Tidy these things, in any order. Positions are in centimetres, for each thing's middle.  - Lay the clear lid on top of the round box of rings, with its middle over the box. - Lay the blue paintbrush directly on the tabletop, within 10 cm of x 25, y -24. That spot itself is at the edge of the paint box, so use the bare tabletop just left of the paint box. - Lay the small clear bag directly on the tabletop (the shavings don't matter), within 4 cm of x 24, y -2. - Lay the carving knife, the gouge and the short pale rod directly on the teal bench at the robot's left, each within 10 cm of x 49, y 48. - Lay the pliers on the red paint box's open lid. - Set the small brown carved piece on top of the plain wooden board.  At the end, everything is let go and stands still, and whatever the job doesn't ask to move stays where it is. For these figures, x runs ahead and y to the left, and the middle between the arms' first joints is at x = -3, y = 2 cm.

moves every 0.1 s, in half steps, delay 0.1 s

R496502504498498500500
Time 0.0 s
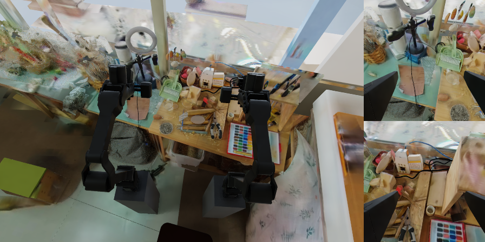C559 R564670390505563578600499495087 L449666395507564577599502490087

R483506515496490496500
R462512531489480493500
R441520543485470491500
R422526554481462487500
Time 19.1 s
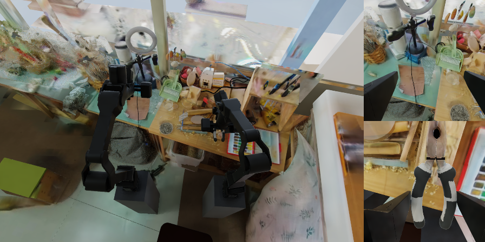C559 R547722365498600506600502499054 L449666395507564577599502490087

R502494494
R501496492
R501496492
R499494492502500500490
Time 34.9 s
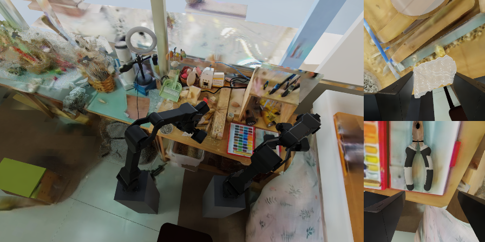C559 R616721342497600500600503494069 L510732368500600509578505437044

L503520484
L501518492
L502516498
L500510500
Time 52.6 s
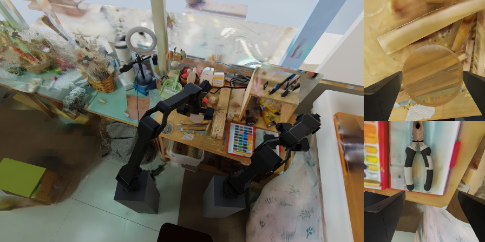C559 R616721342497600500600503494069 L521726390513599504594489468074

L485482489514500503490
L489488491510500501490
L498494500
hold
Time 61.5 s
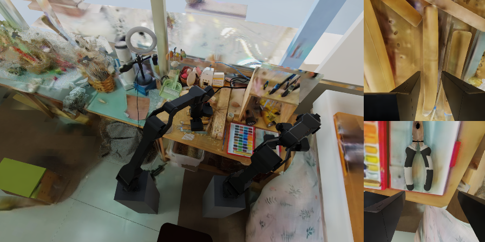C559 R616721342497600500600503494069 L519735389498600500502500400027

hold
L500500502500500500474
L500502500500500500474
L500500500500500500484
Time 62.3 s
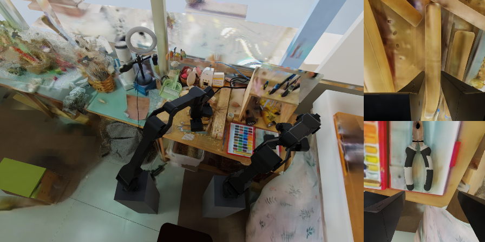C559 R616721342497600500600503494069 L519736389498600500502500400016

L500476498
L500474500
L496474496
L493474492
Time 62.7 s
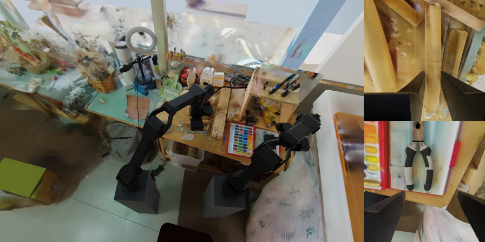C559 R616721342497600500600503494069 L519732388498600500502500400016

L491474491
L493482492
L493484490
L491480489
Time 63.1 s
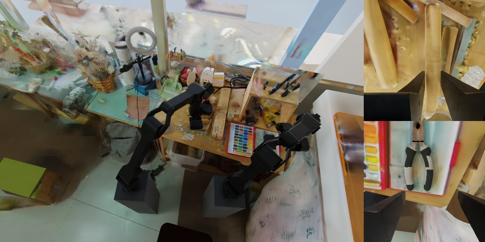C559 R616721342497600500600503494069 L518727387498600500502500400016

L487476489
L491482493
L491484491
L491480489
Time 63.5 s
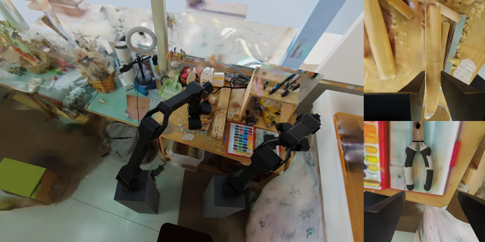C559 R616721342497600500600503494069 L516723385498600500502500400016

L487476487
L491484491
L491484491
L491478489
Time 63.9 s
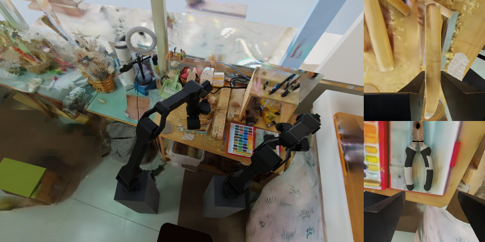C559 R616721342497600500600503494069 L514719383498600500502500400016

L489474489
L493484492
L498496498
hold
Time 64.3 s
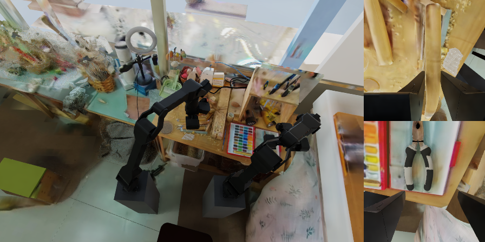C559 R616721342497600500600503494069 L513716381498600500502500400016

hold
L494502506
L482506523
L459510547500502498490
L437514567502504496490
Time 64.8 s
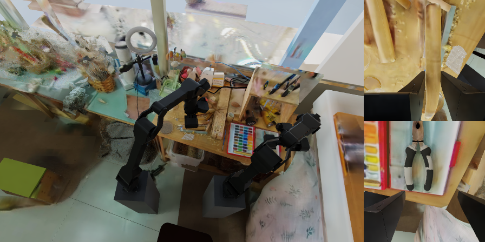C559 R616721342497600500600503494069 L510716384498600500502500400016

L414518585504502496490
L391522593506504496490
L367524596508504495490
L347526594508506495490
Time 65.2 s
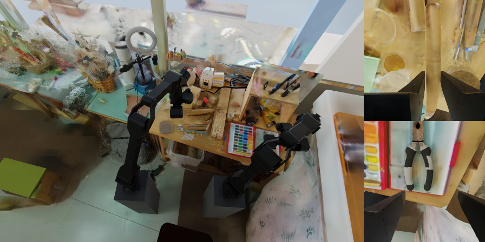C559 R616721342497600500600503494069 L491720402502600503500503400016

L328528587510504497490
L313528574510504499490
L306528555510506501490
L300528537512506501490
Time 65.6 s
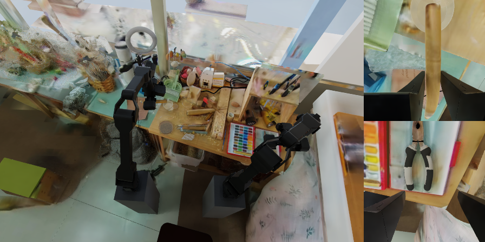C559 R616721342497600500600503494069 L456726418504599509497509400016

L303524519512506503490
L314524502510504505490
L333522489509504507490
L354520479506504506490
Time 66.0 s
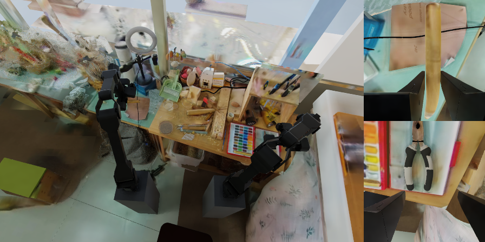C559 R616721342497600500600503494069 L417731421502599517494517402016

L382516477506504506490
L414512478504502504490
L451506488
L482502495
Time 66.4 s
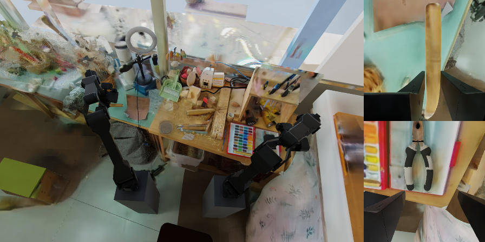C559 R616721342497600500600503494069 L395734417499598521491521403016

hold
hold
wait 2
L498510506
L495516514
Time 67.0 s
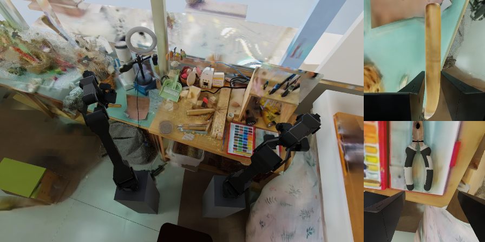C559 R616721342497600500600503494069 L394734417500598521491521403016

L497520518
L497520518
L497522516
L495520518
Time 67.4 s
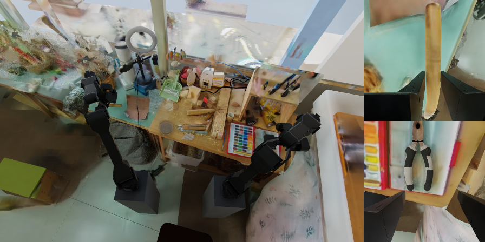C559 R616721342497600500600503494069 L393738420500598521491521403016

L495522516
L495520518
L497522516
L497520516
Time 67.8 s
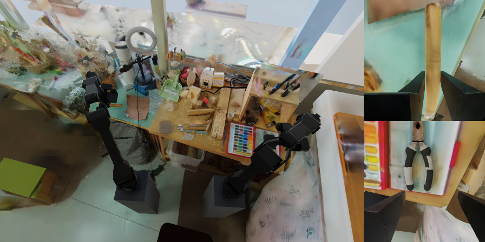C559 R616721342497600500600503494069 L393742424500598521491521403016

L497522516
L495520518
L495522516
L493520517
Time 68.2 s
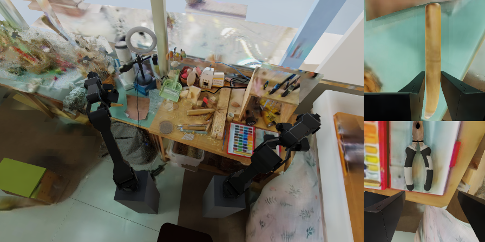C559 R616721342497600500600503494069 L392747427500598521491521403016

L495522516
L495522516
L497524512
L498526506
